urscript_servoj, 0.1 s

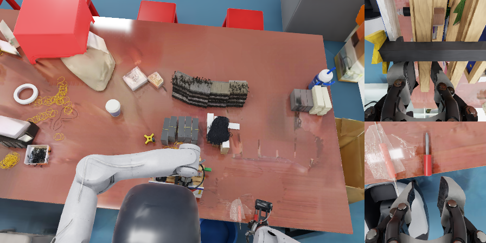R joints -37 2 -14 -123 11 37 -1, 233 -389 60, 40 -7 -91, -18 -98 -1, 36. L joints 1 -87 5 -78 -168 17 80, 374 -58 201, 0 0 -100, 100 -4 0, 18. Camera 58 -50 1396, 44 2 -90, 8 -100 1
servoj([-0.6542, 0.0360, -0.2432, -2.1540, 0.1929, 0.6494, -0.0175]) # right
rq_move(178) # right
servoj([0.0245, -1.5257, 0.0824, -1.3555, -2.9323, 0.2902, 1.4046]) # left
rq_move(216) # left

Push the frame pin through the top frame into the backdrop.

servoj([-0.6624, 0.0256, -0.2525, -2.1415, 0.2015, 0.6468, -0.0352]) # right
rq_move(182) # right
rq_move(255) # left
